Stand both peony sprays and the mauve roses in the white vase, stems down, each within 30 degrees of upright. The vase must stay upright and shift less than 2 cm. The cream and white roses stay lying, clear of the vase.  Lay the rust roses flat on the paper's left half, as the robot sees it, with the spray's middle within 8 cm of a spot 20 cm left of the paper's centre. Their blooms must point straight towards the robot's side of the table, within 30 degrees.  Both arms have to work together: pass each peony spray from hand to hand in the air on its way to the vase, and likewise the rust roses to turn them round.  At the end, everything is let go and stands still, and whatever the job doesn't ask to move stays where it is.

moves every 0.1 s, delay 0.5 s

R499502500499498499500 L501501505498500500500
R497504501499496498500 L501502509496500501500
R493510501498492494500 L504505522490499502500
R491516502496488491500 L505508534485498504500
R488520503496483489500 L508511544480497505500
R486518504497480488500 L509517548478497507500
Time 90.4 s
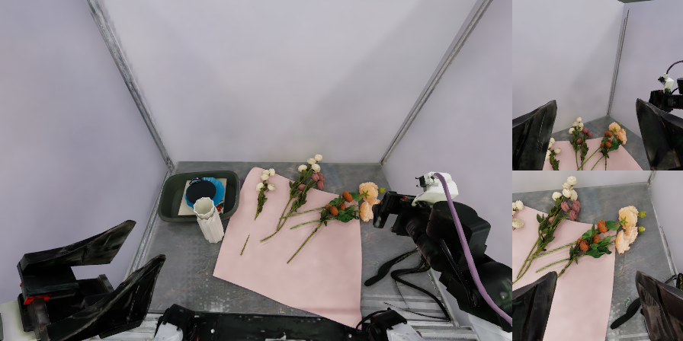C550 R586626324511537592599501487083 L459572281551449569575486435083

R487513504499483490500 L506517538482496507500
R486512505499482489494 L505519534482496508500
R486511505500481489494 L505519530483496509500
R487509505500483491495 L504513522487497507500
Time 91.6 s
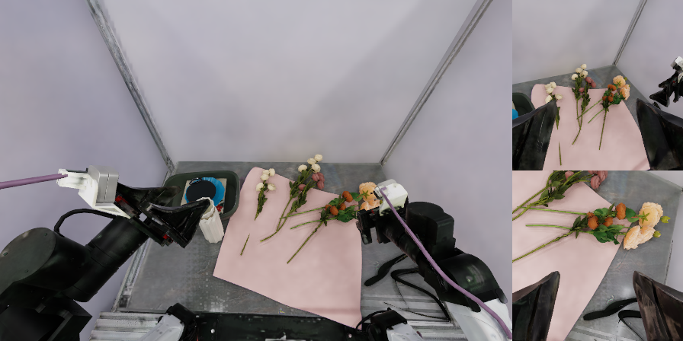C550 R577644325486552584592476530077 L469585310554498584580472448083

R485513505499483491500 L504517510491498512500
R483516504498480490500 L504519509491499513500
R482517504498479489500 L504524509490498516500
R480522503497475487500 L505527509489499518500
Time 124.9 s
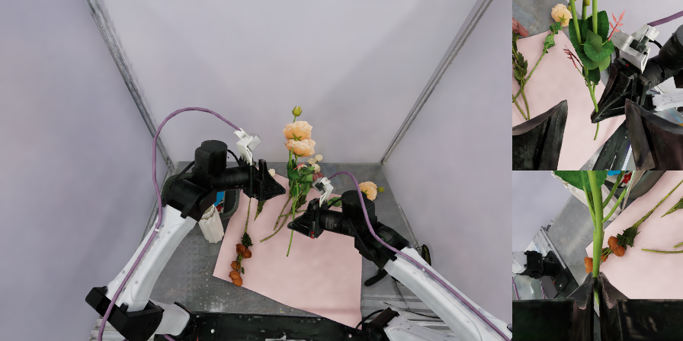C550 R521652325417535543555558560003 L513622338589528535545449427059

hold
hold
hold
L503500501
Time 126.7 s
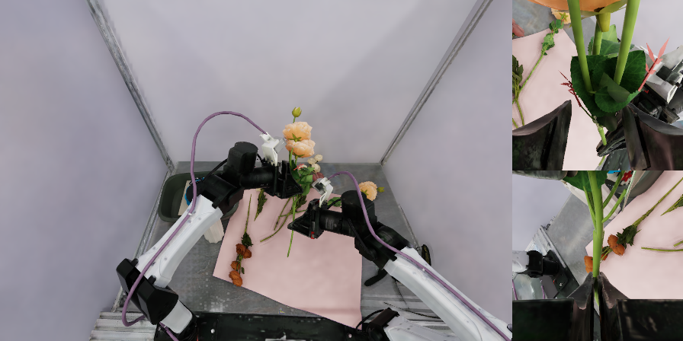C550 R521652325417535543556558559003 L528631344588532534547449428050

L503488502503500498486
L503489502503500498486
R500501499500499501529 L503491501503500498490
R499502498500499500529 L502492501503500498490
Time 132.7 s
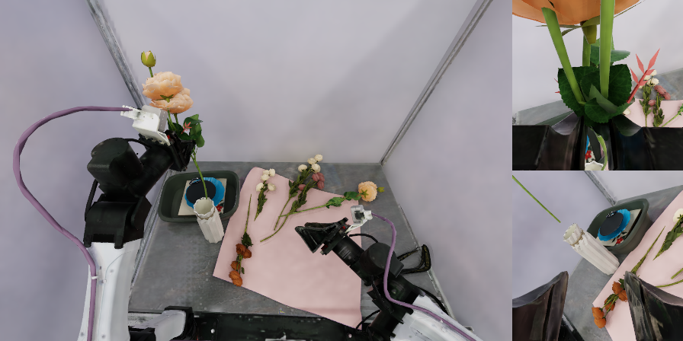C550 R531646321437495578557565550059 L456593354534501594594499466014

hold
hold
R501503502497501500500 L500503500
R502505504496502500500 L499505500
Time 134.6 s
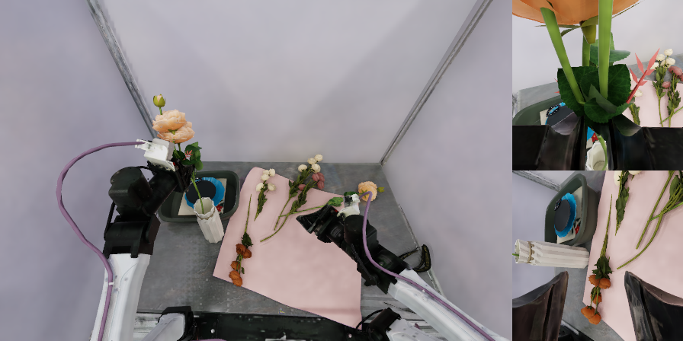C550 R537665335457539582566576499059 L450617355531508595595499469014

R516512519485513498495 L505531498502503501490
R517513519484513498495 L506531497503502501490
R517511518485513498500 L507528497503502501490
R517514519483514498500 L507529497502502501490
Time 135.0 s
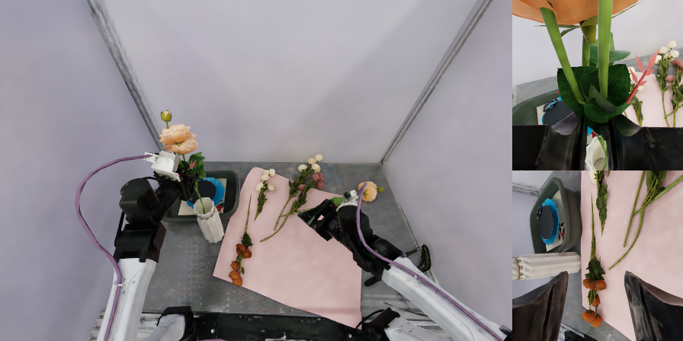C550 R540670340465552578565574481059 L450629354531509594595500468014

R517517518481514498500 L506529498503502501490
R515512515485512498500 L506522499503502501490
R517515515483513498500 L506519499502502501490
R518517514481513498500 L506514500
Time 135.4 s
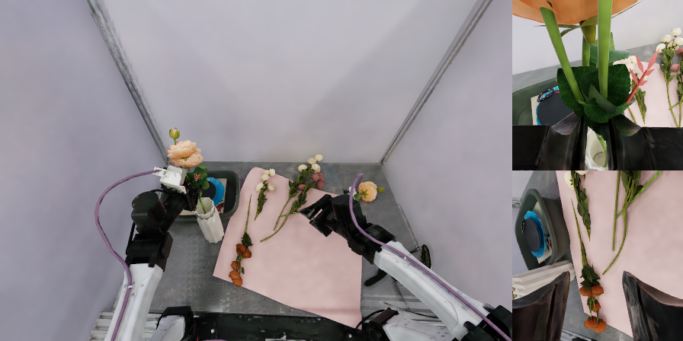C550 R543676346473564572563568463055 L451643353532512594595499468014

R519518520479515498500 L506513500
R520523521476516498500 L506511499501501501490
R520526516474515498500 L506503500
R519525514473515498500 L506498500
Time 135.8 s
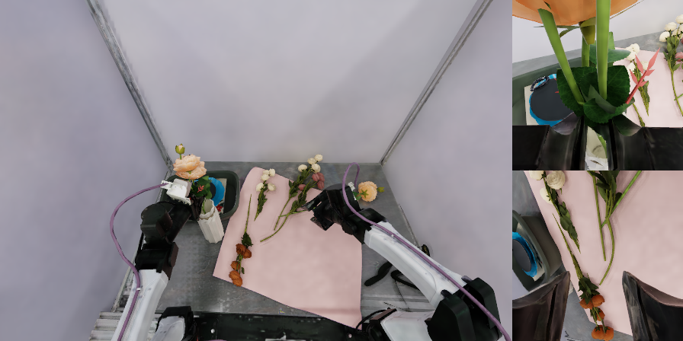C550 R546682351481576563559560446055 L451653352532512594595500468014

R520524512473515498500 L505498500
R520524510473516498500 L506499499
R520524508472516497495 L506499499501502500522
R520524507471516497495 L506499499501503500522
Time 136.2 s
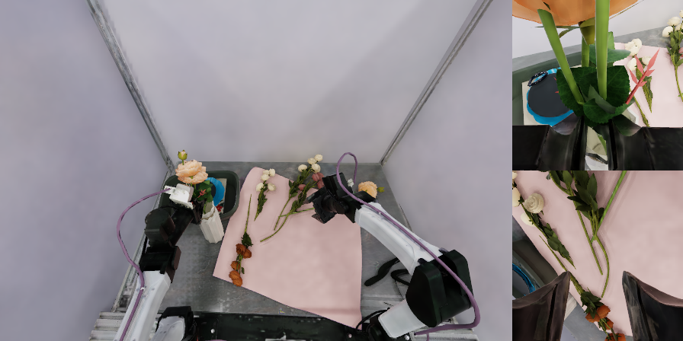C550 R550688359490587549551547427055 L451657352531512594595501469014

R519522504472515497500 L505500499500502500521
R519520499473514497500 L504501499
R518514491477511498500 L503501496
R515508487481508498500 L501500493
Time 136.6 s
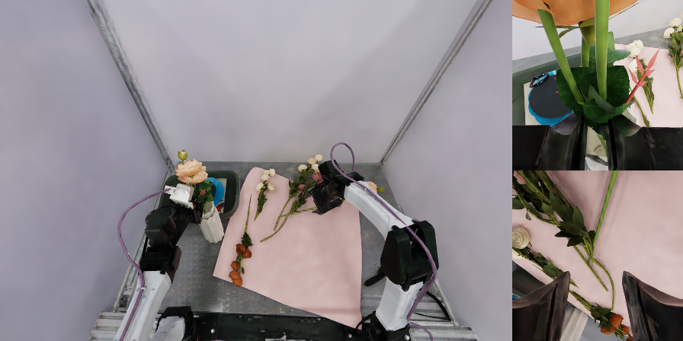C550 R554696368496596529540529413053 L451657352530511595595501469014

R512501483485506498500 L498498484499499500500
R510497483489504498500 L497500477498498500500
R508496485492503498500 L496503471496497500500
R508497486493502498500 L494507471495496500500
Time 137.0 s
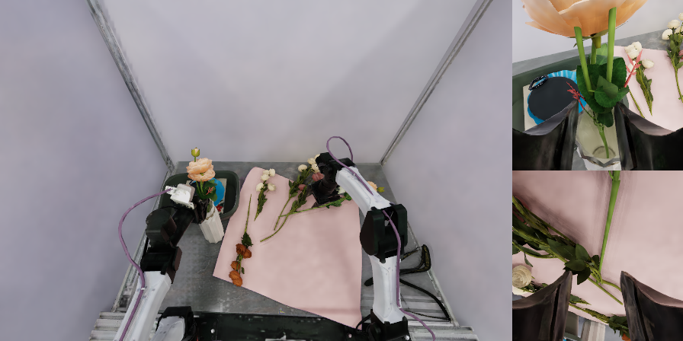C550 R557704375499599511528511405050 L452656352532510594595502468035

R508497489494502499500 L494512475493496500500
R507497490495502499500 L495517484492496499500
R507498492496502499500 L495519488491496499500
R505499494497501499500 L495519489491497499500
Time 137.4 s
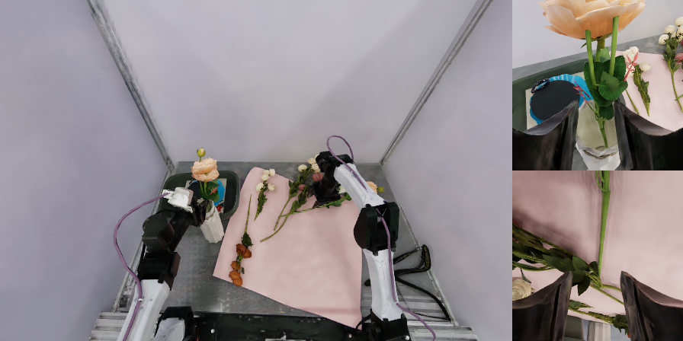C550 R558705374499600503525503403050 L452651346532505595595504468035

R503499496 L496517489492497499500
R501499498 L496513488493497499500
L496513490494497499500
L496514493493498499500
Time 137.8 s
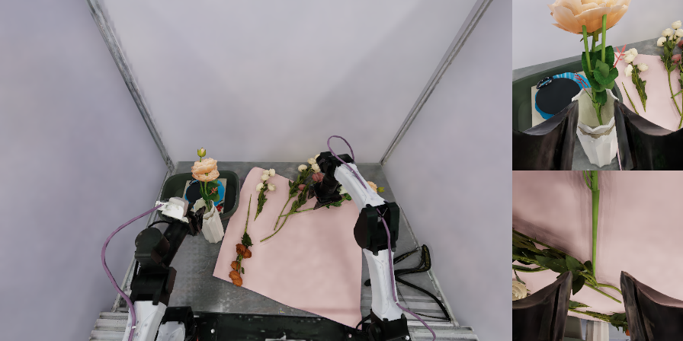C550 R559704372500600500524500403050 L451650340529504596596504471035

L497515494493498499500
R500499502 L497514493493498499500
L497513494494498499500
L497513496494498499500
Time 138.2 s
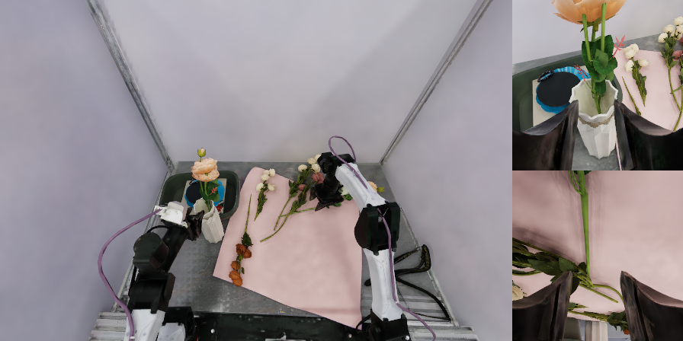C550 R560704371500600498524498403050 L450650336528505596596504472035

L497513499494498499500
L497514500494498499500
L497513500494498499500
L497512500494499499500
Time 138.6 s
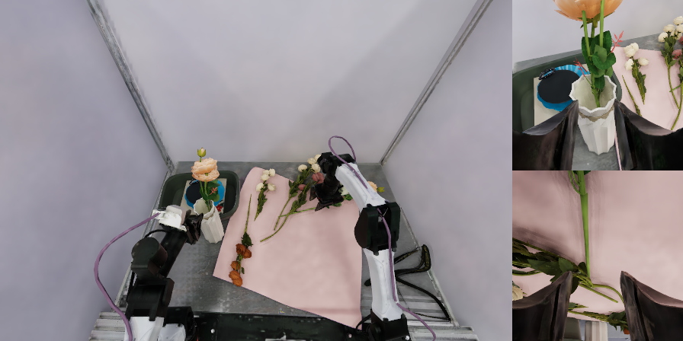C550 R560704371500600498524498403050 L450650334527505596596504473035

L498510500495499499500
L499507500497499499500
L499504501
L499502501
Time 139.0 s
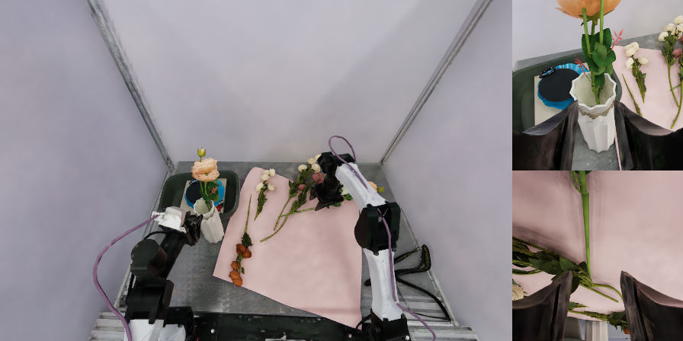C550 R560704371500600498524498403050 L450651333527506596596504473035

hold
hold
hold
hold
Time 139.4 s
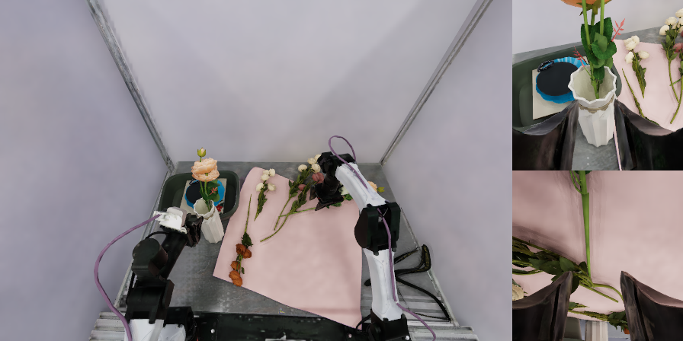C550 R560704371500600498524498403050 L449653333526509596596503474035

R500503501
R499506501502500500500
R498514502505499501485
R497522502506499502485
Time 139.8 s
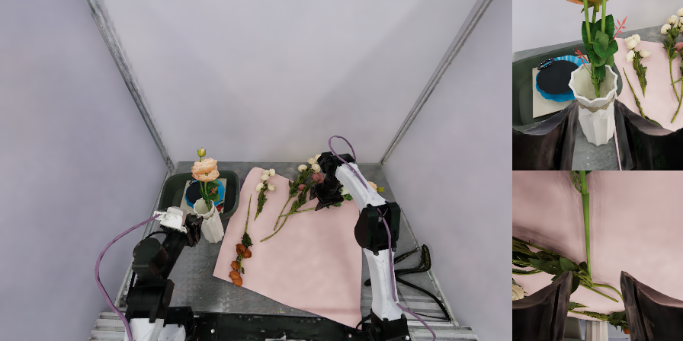C550 R560704371500600498524498403050 L449653333526510596596503474035

R496521505510499503479
R493513513514498504488
R493508516515498504492
R493508516513498503500
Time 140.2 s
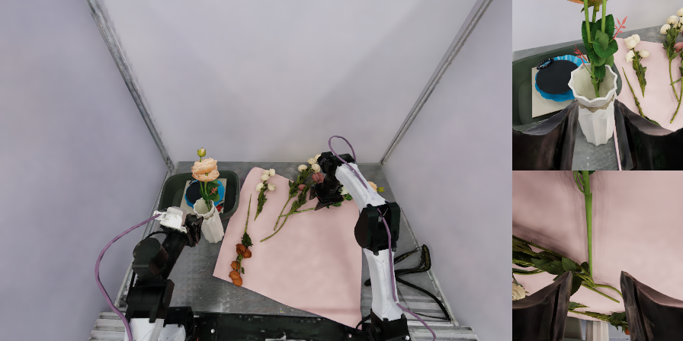C550 R560707371500600499524499403046 L449653333526510596596502474035

R493510513509498503500
R494508509506498502500
R495506507505499502500
R495507506504499501500
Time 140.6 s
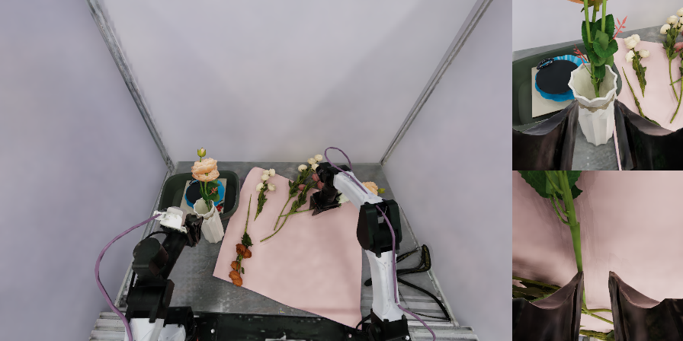C550 R560717370499600502524502403025 L449654333526510596596502474035

R496507505504499501500
R496507505503499501500
R496507504503499501474
R496507504503499501474
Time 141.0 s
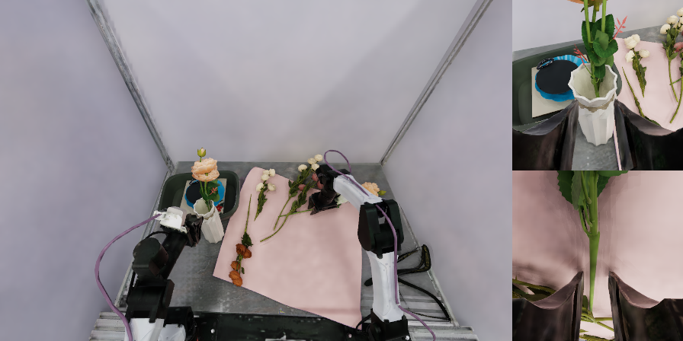C550 R559720372498600506525507403025 L449654333526510596596502474035

R496507505503500501484
R497507500
R498507499
R498507499
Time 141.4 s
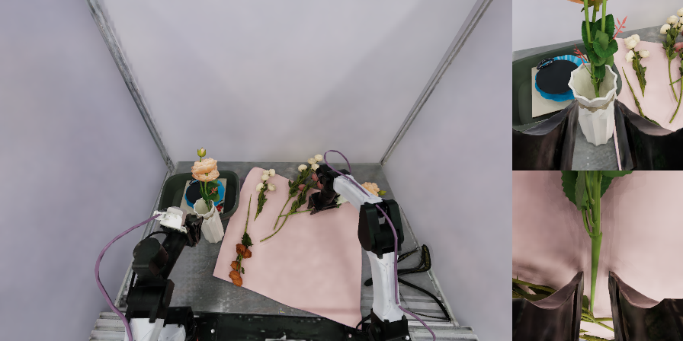C550 R559720372498600507525507403016 L449654333526510596596502474035

R499505499
R500504499
R505503500
R510501501
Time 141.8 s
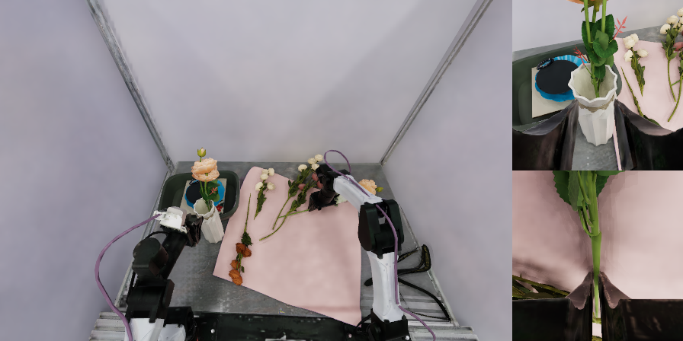C550 R559720374497600509525510404004 L449653333526510596597502474035

R519501502
R528501503
R533497503
R533493501
R524479498499498499496
R516465496500496499496
R505451493503493500496
R497442490506491501496
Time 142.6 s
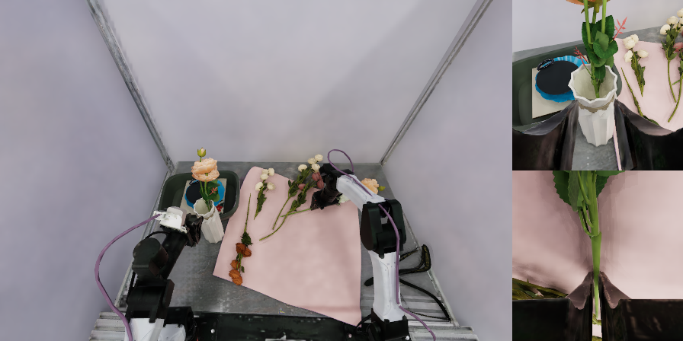C550 R565720376496599511524511404004 L449653333526509596597502474035

R496448490506492501496
R490449487510489503496
R484455482513485504496
R478460477515480505496
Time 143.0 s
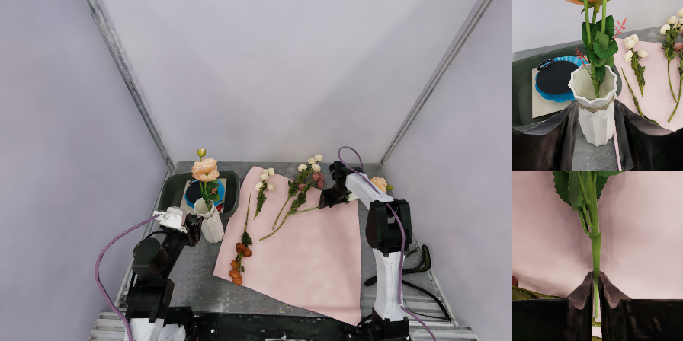C550 R571716376497599510525511404004 L449653333526509596597502474035

R474458479519478505496
R469457485522475506496
R467458486523474506496
R467460486523474507496
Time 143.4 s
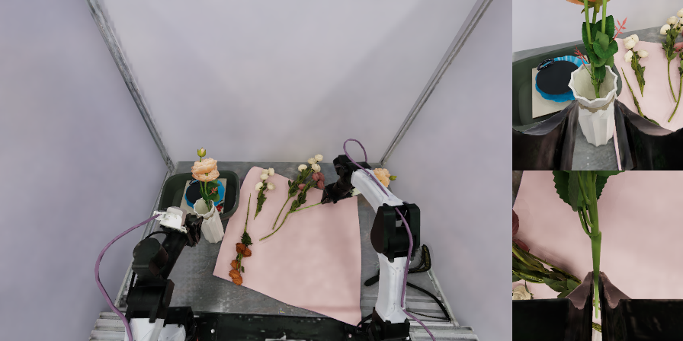C550 R571705373495599516532517407004 L449653333526509596597502474035

R469461486523475507496
R468460485524474507496
R468459485524474507496
R467458485525474507496 L504498500499502500500
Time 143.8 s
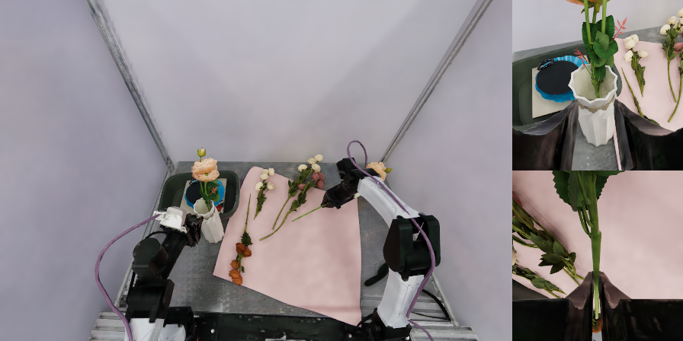C550 R565696366488595529548531418004 L449653333526509596597502474035

R467459484525474507496 L509496501498504499500
R467460483524473507496 L520489502495508497500
R467459482524473507496 L531483502492513495500
R468460483524474507496 L541475502490517493500
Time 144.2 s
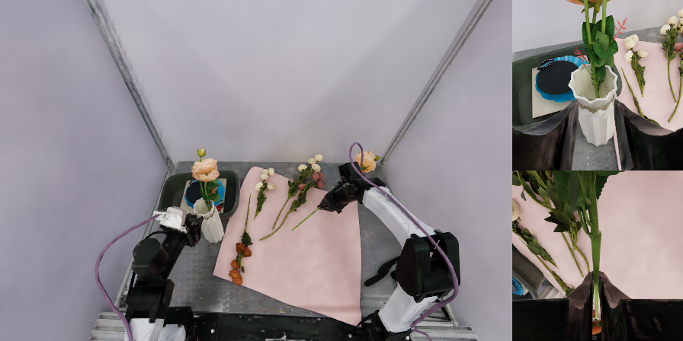C550 R559689360477588541562546436004 L449653333526509596597502474035

R469462483523475507496 L546474500489519492500
R473467486519479506496 L540481497490517493500
R474467486519479506496 L541483495489517493500
R473468485519478506496 L542483494487517492500
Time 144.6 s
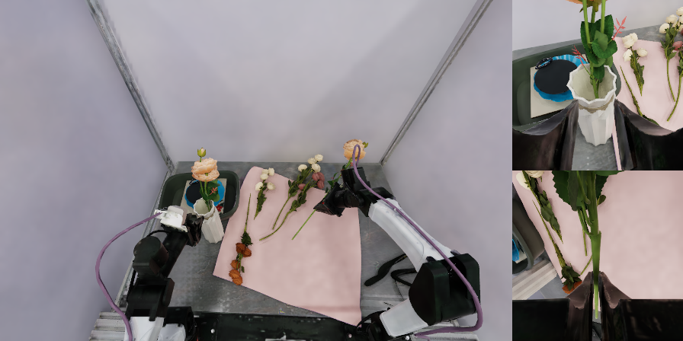C550 R552680355464579550571558460004 L452652334529512595596500470035

R476471484518480506496 L539483494489516493500
R474468483519479507496 L541478494489517493506
R474466482520479507496 L543481493488517493506
R476468484518481506496 L539482492489516494500
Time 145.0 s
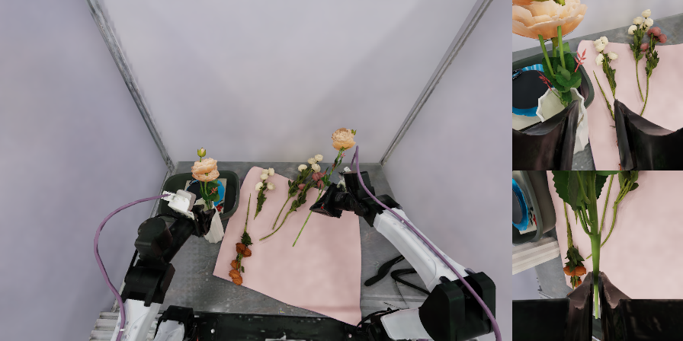C550 R546673351453569554574565482004 L463645336544517588590492457035

R475466482519479506496 L542480492489517493500
R474466481520478507496 L542480492488517493500
R476469482518480506496 L539482493489515494500
R475468479519479507496 L542482492488516494508
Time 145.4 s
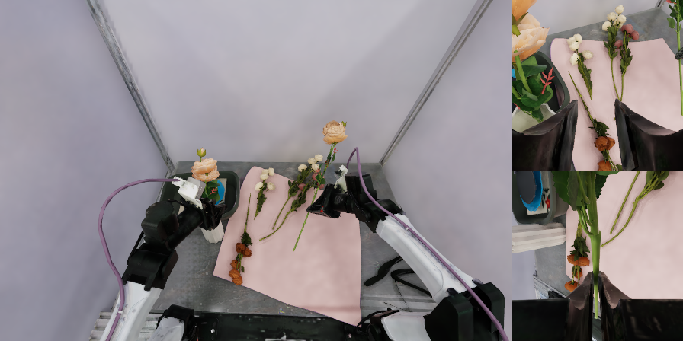C550 R542668347443562554574568501004 L473640337556523580583483447041

R475466478520478507496 L542482491487517494508
R478468480518480506496 L539482491489515495506
R477467479519479506496 L540483492488516495505
R478468479519480506496 L539486490488515495505
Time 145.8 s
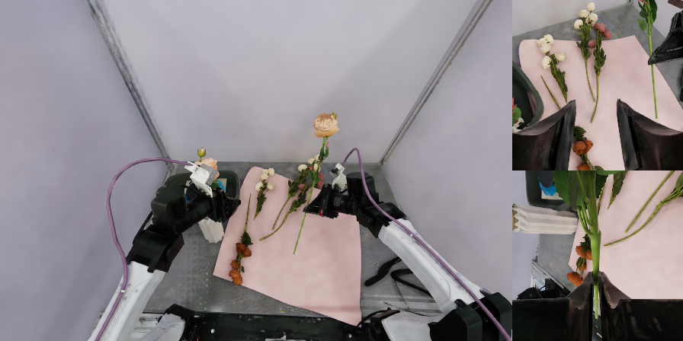C550 R537662344433553552570568520004 L484634338568525569574473438041

R478467480519480507496 L538485491489515495500
R482469483516484506496 L528490490491512496500
R484471484515486506496 L524492489491511497506
R485473485514487506496 L522492489492510497506
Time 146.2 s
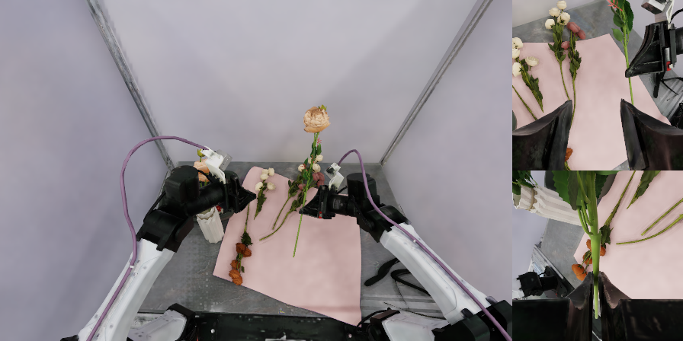C550 R532657340425546547564567537004 L495629339576527559565465433050

R485472486514487506496 L523490489493510497505
R486472486513487506496 L522493489494509497500
R488474487512488505496 L519494489494509498500
R489474488511489505496 L516493489495508498500
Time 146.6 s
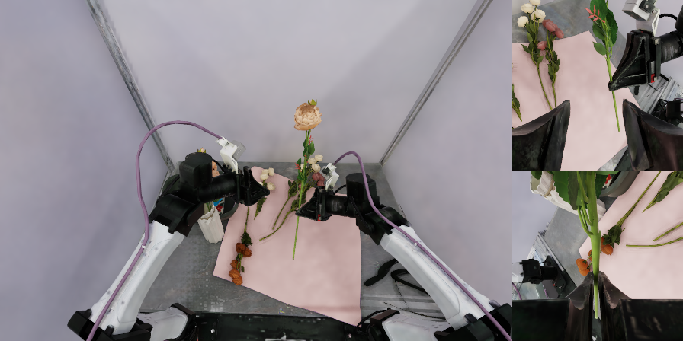C550 R529654337419541542558564550004 L503626340582529550557457430055

R489473489512490505496 L515492490495508498500
R488472489512490506496 L515494490495507498500
R488472488512490506496 L516494490495508498500
R489473489511491506496 L514495489496507499500
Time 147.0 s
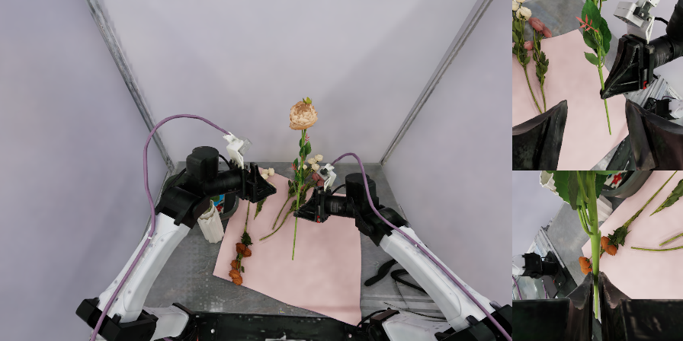C550 R527652335416538539554562557004 L507625340585529544553453429059

R491474490510492505496 L512496489497506499500
R492475491509493505496 L509496488497505499500
R492475492509493505496 L508496488497505499500
R492476491509493505496 L507496489498505500500
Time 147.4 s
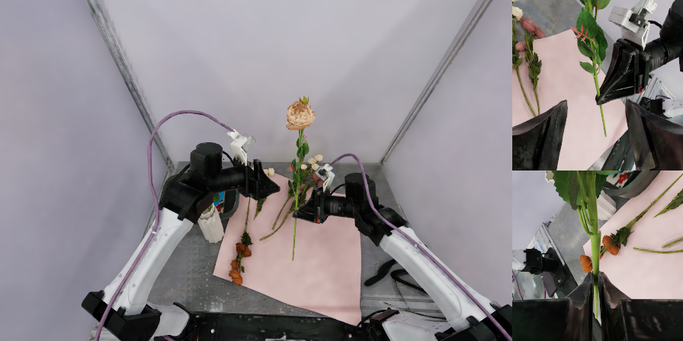C550 R525651334414536537551561560004 L510623341587528541550451429059

R492476492509494505496 L507496489498505500500
R493479493508495504496 L506497491498504500500
R496484495506496503496 L504500494498503500500
R498492498503498502496 L502502497
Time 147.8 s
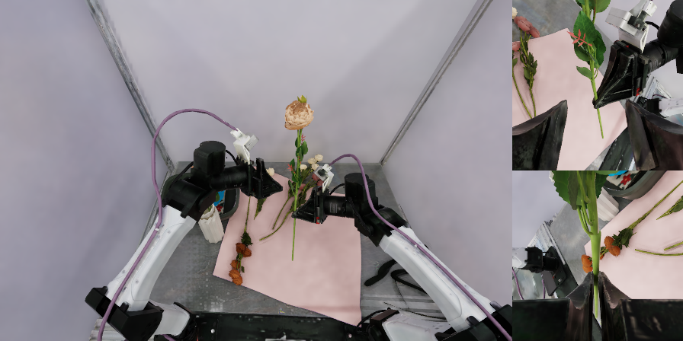C550 R525651334414535536550560562004 L511623341587528540549450429059

L500502500
R501504501
R501506501
R501506501 L500498501
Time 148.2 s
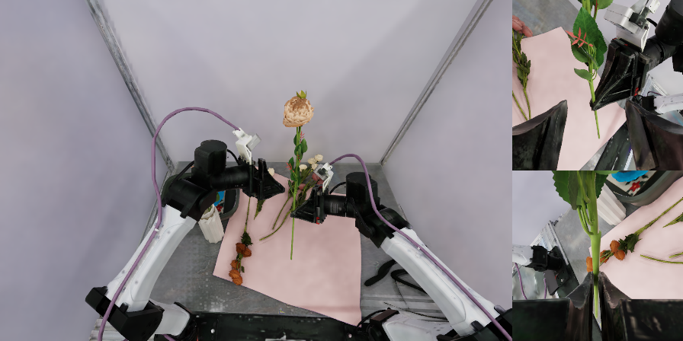C550 R523645331411530534545557569004 L513622338589528536546449427059

R501506501
R501506501
R501506501
R501506501
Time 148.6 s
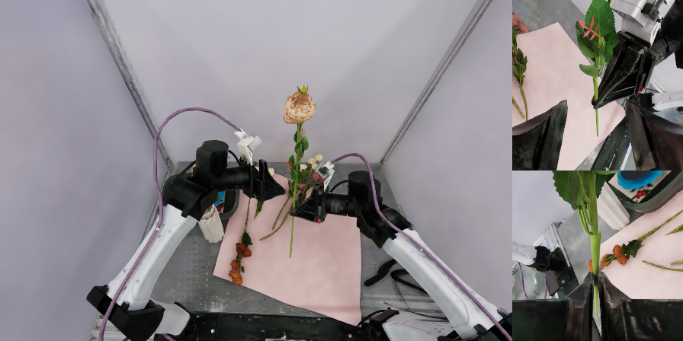C550 R523643331410528533543556571004 L513622338589529535546448428059

R501505501
R501505501
R501504501
R500504501
R500503501
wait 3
L503500502
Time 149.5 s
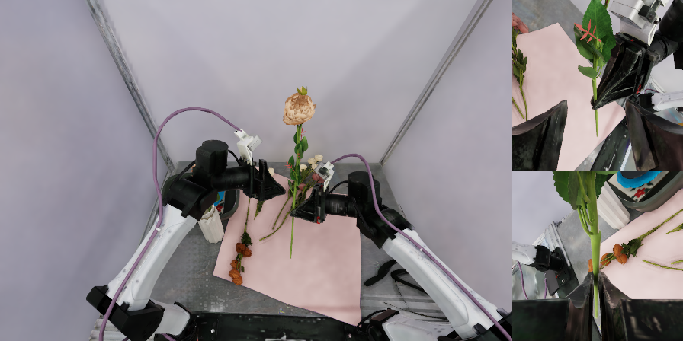C550 R523644331410528533543557570004 L513622338589529535546448428059

L506501504
L515504508
L522507512
L531509516501500501493
L535510519501500501493
L534508520502499501492
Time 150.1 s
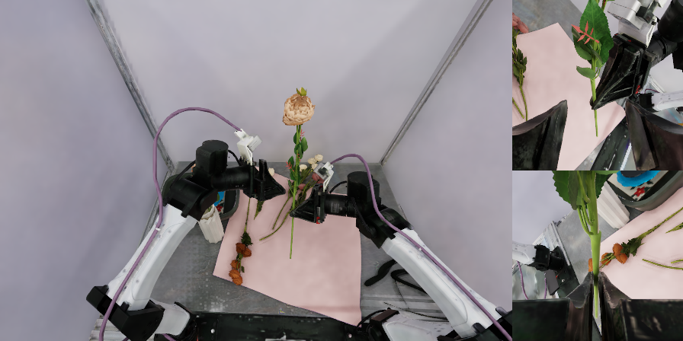C550 R523645331410529533543557570004 L513622338589529535545448428059

L530507518
L521504514
L514500511502498500500
L507497507502498499460
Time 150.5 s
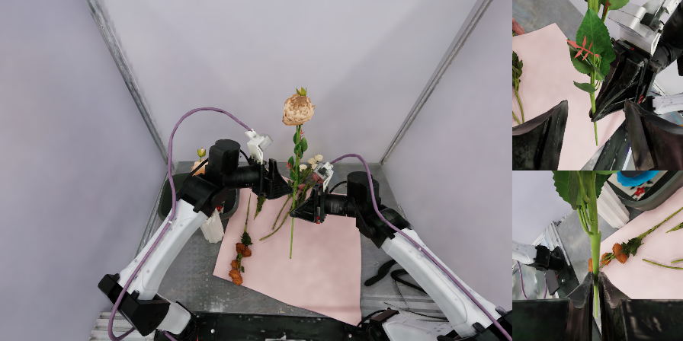C550 R523645331410529533544557570004 L522626341589531533544448427053

L503496505502499499460
L501497502502499499461
L501498501501499500487
L501499501501499500495
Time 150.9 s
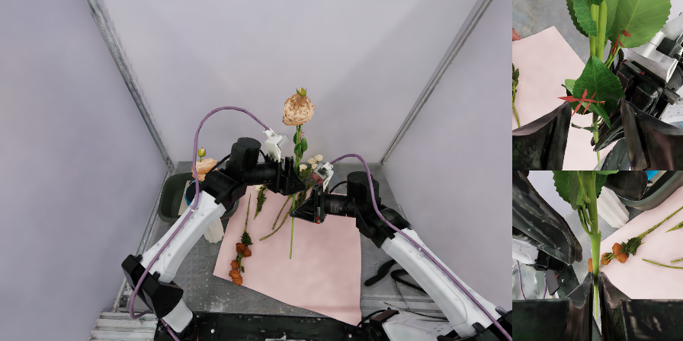C550 R523645331410529533544557570004 L530629345589532533545448427050

L501498500
L501498500
L501498500
R500499500501500500528 L501498500
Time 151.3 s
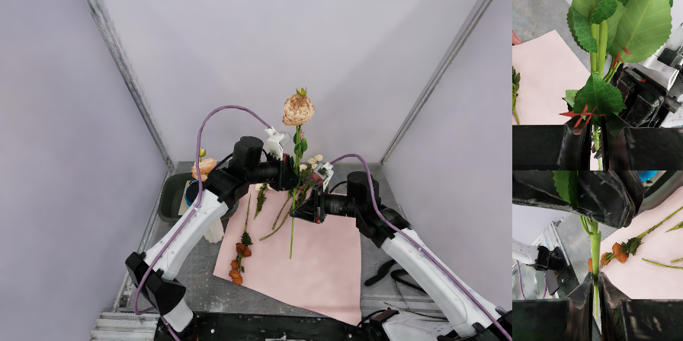C550 R523645331410529533544557569004 L531629346589531533545449427003

R500499500501500500528 L501498500
R500499499501500500524 L501498500
hold
L499499501
